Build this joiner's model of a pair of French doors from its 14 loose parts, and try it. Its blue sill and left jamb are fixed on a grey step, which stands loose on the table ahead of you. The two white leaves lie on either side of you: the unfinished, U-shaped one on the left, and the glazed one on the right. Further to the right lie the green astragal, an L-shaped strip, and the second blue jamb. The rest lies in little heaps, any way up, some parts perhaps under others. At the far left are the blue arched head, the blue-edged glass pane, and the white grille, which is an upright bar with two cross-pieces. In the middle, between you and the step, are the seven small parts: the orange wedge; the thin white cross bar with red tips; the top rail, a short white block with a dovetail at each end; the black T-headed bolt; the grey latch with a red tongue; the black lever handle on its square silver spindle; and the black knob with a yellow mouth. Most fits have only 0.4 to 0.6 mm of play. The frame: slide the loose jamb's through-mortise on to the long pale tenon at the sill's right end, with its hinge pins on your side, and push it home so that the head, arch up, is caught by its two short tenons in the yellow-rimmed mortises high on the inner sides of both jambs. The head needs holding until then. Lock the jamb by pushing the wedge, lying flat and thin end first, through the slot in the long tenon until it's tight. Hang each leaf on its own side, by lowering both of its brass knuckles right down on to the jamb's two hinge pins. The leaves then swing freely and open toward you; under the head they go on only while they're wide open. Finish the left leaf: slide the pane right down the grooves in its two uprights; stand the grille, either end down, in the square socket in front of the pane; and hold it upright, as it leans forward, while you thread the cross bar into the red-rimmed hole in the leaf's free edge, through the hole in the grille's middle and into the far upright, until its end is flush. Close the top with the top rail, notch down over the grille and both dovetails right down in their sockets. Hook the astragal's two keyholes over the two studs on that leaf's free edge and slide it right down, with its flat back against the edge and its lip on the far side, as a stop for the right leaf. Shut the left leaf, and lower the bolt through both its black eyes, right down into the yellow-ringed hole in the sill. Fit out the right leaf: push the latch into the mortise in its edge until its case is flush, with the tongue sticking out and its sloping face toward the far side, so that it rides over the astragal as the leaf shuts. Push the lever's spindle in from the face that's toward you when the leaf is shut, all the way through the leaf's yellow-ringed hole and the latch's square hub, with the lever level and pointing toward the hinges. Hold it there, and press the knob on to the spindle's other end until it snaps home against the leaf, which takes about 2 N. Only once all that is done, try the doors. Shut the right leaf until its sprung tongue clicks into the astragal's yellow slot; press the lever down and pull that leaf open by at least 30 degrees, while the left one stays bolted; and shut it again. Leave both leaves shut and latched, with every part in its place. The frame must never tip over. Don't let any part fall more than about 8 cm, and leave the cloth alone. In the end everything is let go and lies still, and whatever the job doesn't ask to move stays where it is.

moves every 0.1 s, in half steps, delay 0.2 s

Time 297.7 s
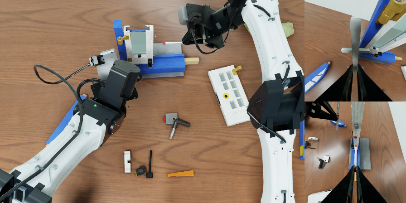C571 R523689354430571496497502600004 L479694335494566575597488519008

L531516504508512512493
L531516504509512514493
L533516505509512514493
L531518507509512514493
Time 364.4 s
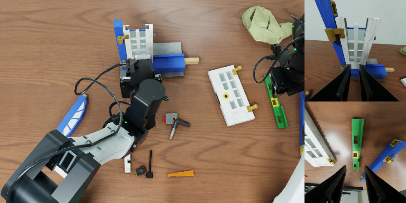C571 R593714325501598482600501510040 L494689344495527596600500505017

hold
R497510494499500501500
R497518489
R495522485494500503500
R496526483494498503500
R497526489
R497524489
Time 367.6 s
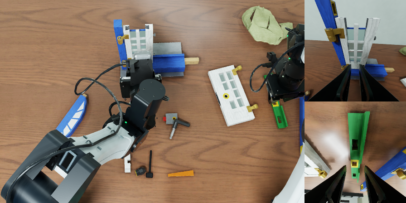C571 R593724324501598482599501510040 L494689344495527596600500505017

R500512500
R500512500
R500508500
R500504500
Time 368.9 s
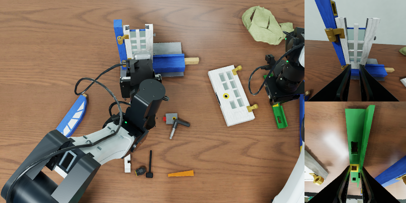C571 R593727323501598481599501510022 L494689344495527596600500505017

R478410521516494503490
R465418506515490508490
R455420502520486513490
R448418501524482519490
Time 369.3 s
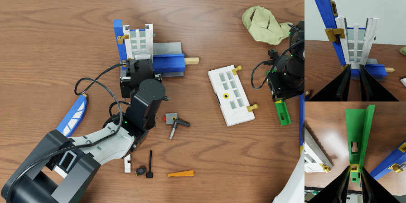C571 R592720324500598482599502510022 L494689344495527596600500505017

R443418497525480523490
R438418497525478526490
R430416494525476528490
R425414491527474530490
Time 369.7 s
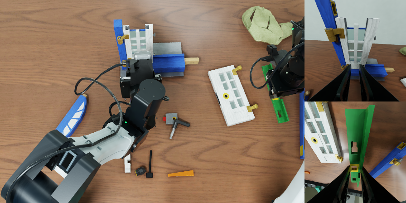C571 R586711324492599490598509518022 L494689344495527596600500505017

R419416494530472533490
R416418500532470537490
R413430510532468537490
R412438517533466538490
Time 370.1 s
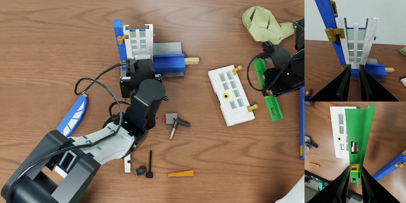C571 R577701323479598500593520530022 L494689344495527596600500505017

R410444519533464538490
R412444523536464538490
R412454523532466539490
R410466521529466540490
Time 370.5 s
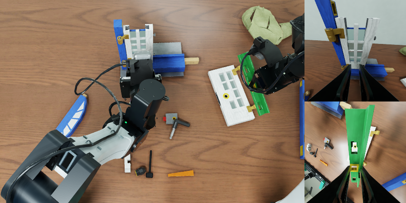C571 R566696325462592507583531547022 L494689344495527596600500505017

R411460527530466538490
R412454528532464539490
R414448533535464539490
R416440540539464538490
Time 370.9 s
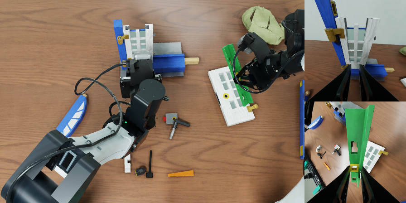C571 R555693329446583513569535564022 L494689344495527596600500505017

R416434540540466539490
R415434537540466539490
R417438530537466539490
R416440527535464539490
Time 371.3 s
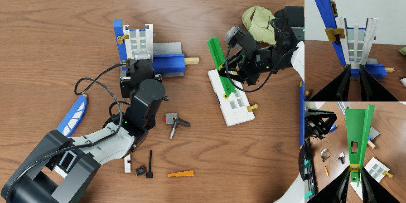C571 R545689334431571515552534579022 L494689344495527596600500505017

R419438527535466539490
R419436527537466539490
R421436525537466539490
R422438524536466541490
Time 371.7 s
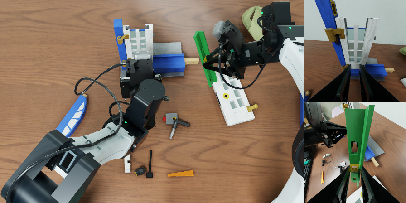C571 R534686338418557512533528590022 L494689344495527596600500505017

R425452529533468538490
R427464533532470537490
R433482539526474534490
R441496538520476532490
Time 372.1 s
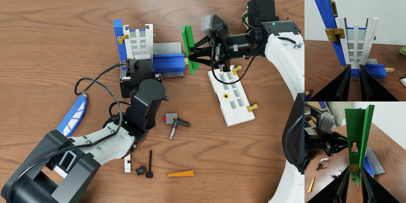C571 R524684343409541508516517597022 L494689344495527596600500505017

R459490525514482523490
R467488521512486522490
R469482523515486519490
R470480521511488518490
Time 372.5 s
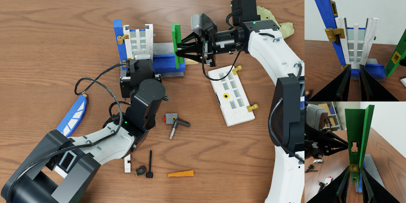C571 R517689349405531502506511599022 L494689344495527596600500505017

R472486516508488515490
R474486514509490514490
R477482514509490514490
R476480511508490512490
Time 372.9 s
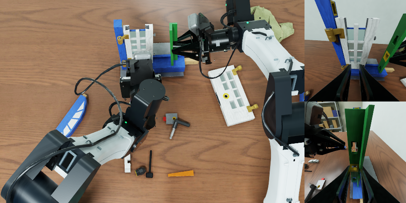C571 R515692352403526500502508600022 L494689344495527596600500505017

R479478508508492512490
R479476508509492511490
R478476510506492511490
R475482510503490511490
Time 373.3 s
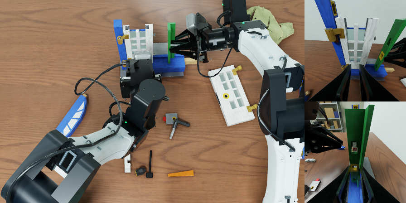C571 R514694354403523499500505600022 L494689344495527596600500505017

R478480507505492510490
R482476502503494508490
R484476499503494506490
R487478496500494506490
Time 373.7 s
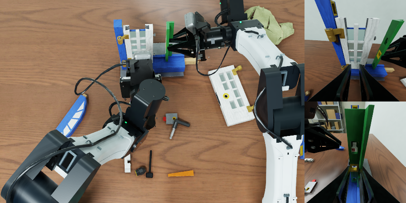C571 R512695356402520497498503600022 L494689344495527596600500505017

R487476499502494507490
R486476501503496506490
R490478499503496506490
R493482499
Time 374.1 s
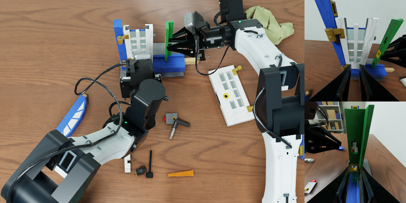C571 R512694356402520496497503600022 L494689344495527596600500505017

R497484500
R500490500
R500496500
hold
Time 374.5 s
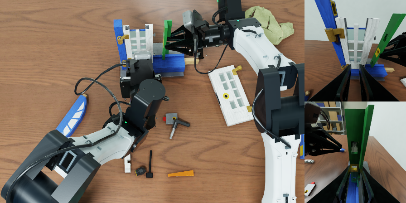C571 R511692355402518495495501600022 L494689344495527596600500505017

hold
hold
hold
hold
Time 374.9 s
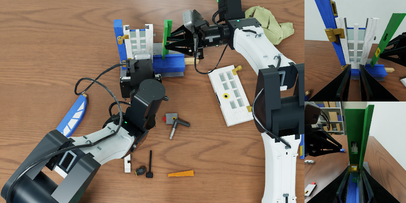C571 R511692355402518495495502600022 L494689344495527596600500505017

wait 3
R494496500
R489496498
R490498496
R490502491493502496490
R490502491493502496490
R494502492493502496490
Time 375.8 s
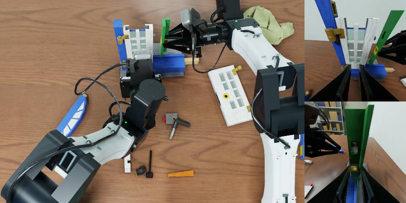C571 R509691356402517495495499600022 L494689344495527596600500505017

R497500492494502497490
R501500493
R504500493
R504500493
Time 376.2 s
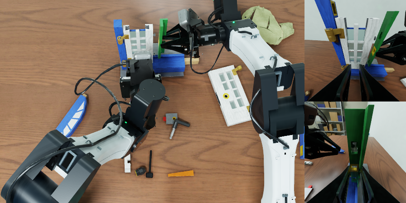C571 R508692356402517494495501600022 L494689344495527596600500505017

R502498491
R503498494
R501494499
R501494501
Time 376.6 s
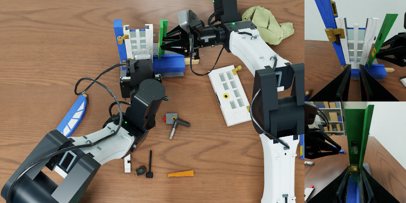C571 R508692355402517495495503600022 L494689344495527596600500505017

hold
hold
hold
hold
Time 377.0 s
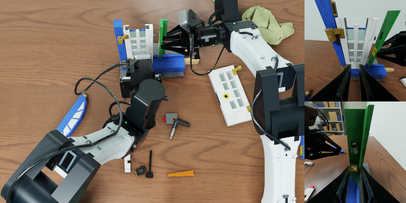C571 R508692355402518495496503600022 L494689344495527596600500505017

R496500499
R491500498
R486500498
R484498497
R487498496
R493500496
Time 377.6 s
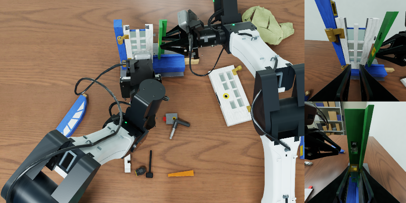C571 R507692355402518496496501600022 L494689344495527596600500505017

R496500499
hold
hold
hold
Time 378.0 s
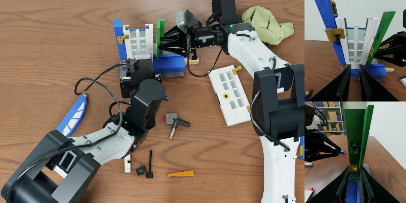C571 R506692355402518495496503600022 L494689344495527596600500505017

hold
hold
hold
hold
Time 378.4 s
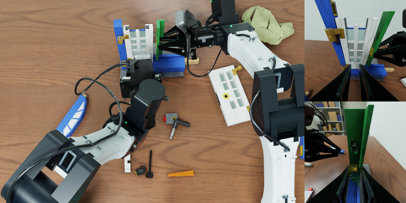C571 R506692355402518495496503600022 L494689344495527596600500505017

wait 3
R497500500
R496500499
R494500497
R494500497
R494502500
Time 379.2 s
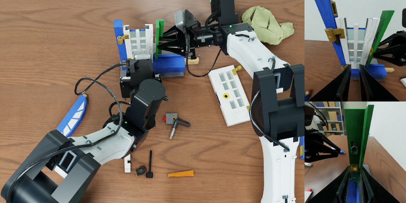C571 R505692355402518495496502600022 L494689344495527596600500505017

R496502499
R494500497
R494500497
R494500497
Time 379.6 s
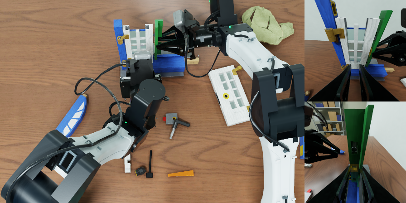C571 R505692355402518496496502600022 L494689344495527596600500505017

R496500499
R494500497
R494500497
R496500499
R496500499
R496500499
R496500499
R496500499
R496500499
hold
